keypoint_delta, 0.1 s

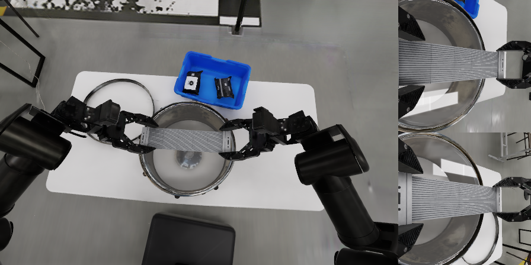R 70 599 146, -76 65 4, 6 1 100, 74. L -142 596 160, 72 70 -5, -6 0 -100, 68. Camera 861, 0 96 28, 100 0 0

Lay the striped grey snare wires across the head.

R501525500499495541494494459 L501523500503500543498500460
